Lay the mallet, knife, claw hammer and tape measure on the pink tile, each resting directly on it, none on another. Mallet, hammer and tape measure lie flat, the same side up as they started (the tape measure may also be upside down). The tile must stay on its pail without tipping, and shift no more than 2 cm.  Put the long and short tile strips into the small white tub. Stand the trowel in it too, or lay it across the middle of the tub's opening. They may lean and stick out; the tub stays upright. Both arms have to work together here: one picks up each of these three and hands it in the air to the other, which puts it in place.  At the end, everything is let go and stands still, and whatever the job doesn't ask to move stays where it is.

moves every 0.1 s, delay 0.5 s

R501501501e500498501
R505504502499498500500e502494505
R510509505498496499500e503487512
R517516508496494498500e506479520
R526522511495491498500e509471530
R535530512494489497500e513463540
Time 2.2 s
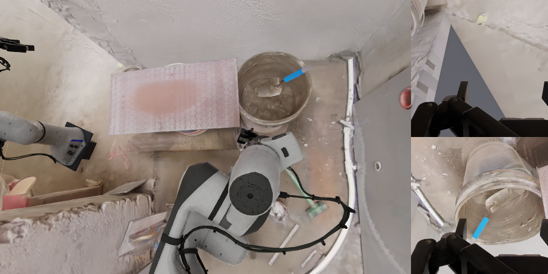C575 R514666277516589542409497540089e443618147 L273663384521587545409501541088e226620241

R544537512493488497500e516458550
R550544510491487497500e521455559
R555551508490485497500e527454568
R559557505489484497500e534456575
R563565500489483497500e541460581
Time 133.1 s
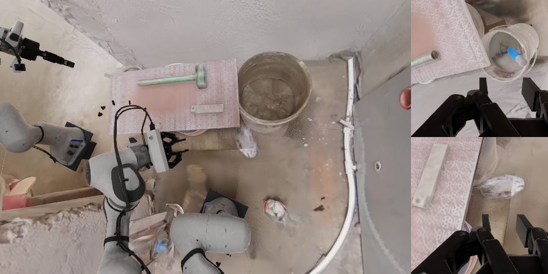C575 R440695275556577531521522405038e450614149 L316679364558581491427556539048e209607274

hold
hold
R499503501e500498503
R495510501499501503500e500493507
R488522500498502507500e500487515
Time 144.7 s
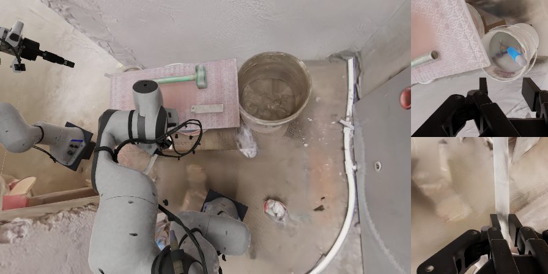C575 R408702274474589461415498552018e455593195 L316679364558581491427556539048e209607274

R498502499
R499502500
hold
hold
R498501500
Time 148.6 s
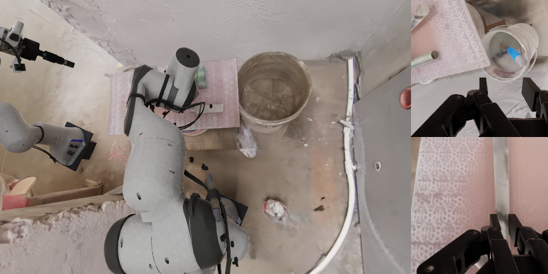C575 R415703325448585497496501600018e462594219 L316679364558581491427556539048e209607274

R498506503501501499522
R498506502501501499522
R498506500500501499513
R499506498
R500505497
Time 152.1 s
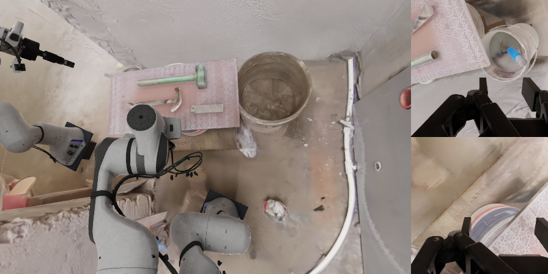C575 R414694279475597503425479563079e456602164 L316679364558581491427556539048e209607274

R507501481502490494500
R506501482502490494500
R506500483502491494500
R506500484502491494500
R507501484502491494500
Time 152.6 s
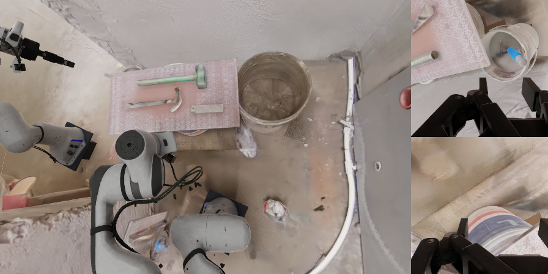C575 R415693270479598508416478549089e459611150 L316679364558581491427556539048e209607274

R507501485502492494500
R507501488501494495500e497514487
R507501491500495495500e494511490
R507501494500496496500
R506501495499496496500
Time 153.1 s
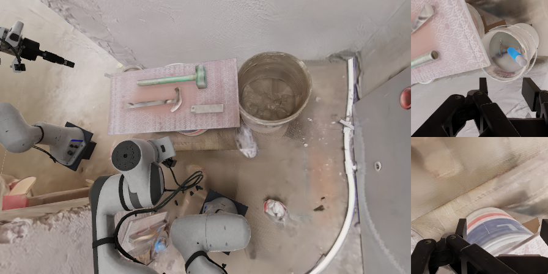C575 R414693265481598510412479542089e462615145 L316679364558581491427556539048e209607274

R506501496499497497500
R505501496498497497500
R505500498499498497500
R504499500
R503498501
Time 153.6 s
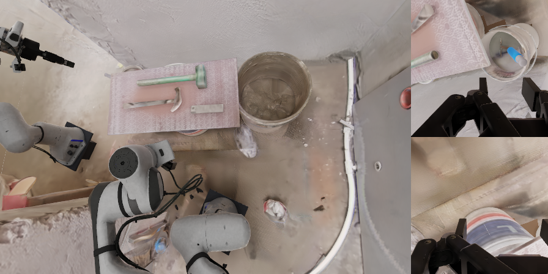C575 R415693263483598511410480539089e463618142 L316679364558581491427556539048e209607274

R501497501
R499497501
R499498501
hold
hold
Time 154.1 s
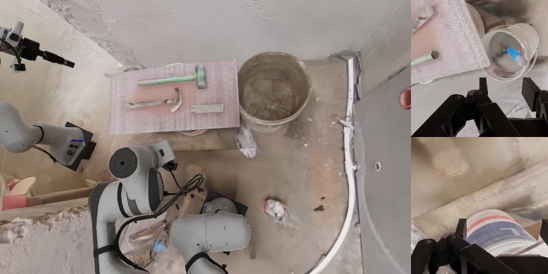C575 R416694262485598510409482537089e462619142 L316679364558581491427556539048e209607274

R496501496499499500500e503499500
R486502486499496499500e510502497
R473504470500490498500e520507493
R458507450500484497500e535513488
R448510428501480496500e550520484
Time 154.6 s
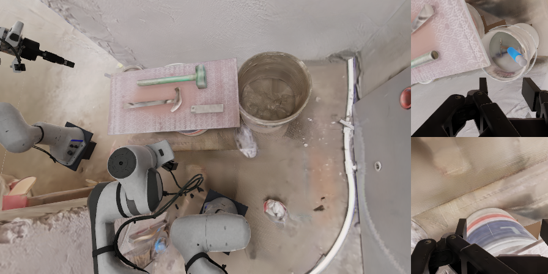C575 R416693262485598510409483537089e462619141 L316679364558581491427556539048e209607274

R445513408502477496500e564528483
R451517392503474495500e576535485
R463520381505472495500e586541490
R479524376506471495500e592545499
R496527376507471495500e596548509
R512529382508471496500e596550521
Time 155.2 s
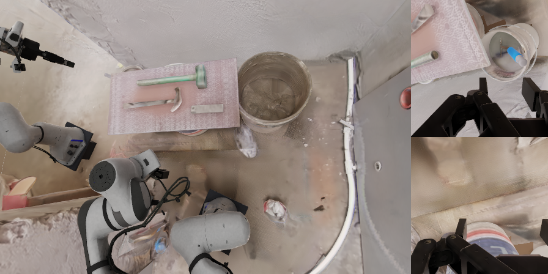C575 R403696245492600506402491517089e472623139 L316679364558581491427556539048e209607274

R526530393509473497500e593551531
R535530407509475499500e587550540
R540528422509477501500e578548546
R540526438508480502500e567545549
R536522453506483503500e555540546
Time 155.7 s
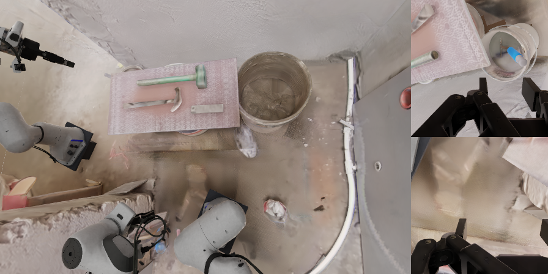C575 R396706199503599511403505476089e501635140 L316679364558581491427556539048e209607274

R529518467504487504500e542534540
R518512479501492504500e528526529
R508507489499496504500e517518518
R501503494497499504500
R498502496496501504500
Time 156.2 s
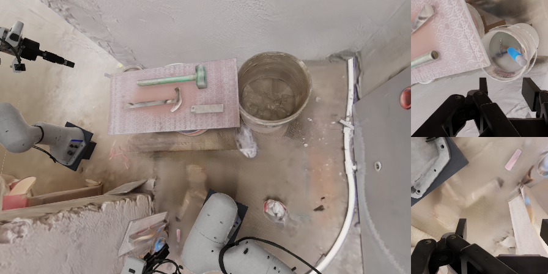C575 R411717169504597526416517448089e526648152 L316679364558581491427556539048e209607274

R498502496496501503500
R498502495496501503500
R498502495496501503500
R498501496497500503500
R498500498498500503500
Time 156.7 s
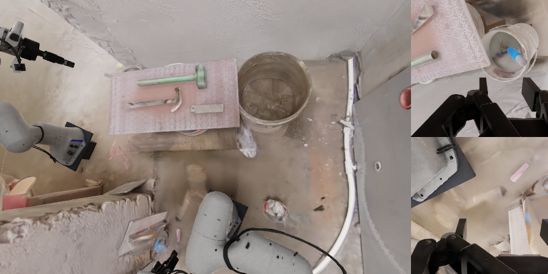C575 R416719165501595530420519443089e534654160 L316679364558581491427556539048e209607274

hold
hold
hold
hold
hold
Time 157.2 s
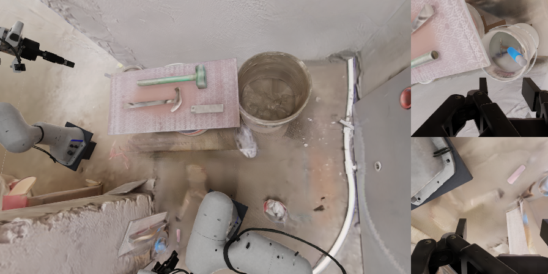C575 R416720164500596527419516443089e535655160 L316679364558581491427556539048e209607274

hold
hold
R496502498e497496497
R487508495500499502500e493495491
R474518490500497504500e486493481
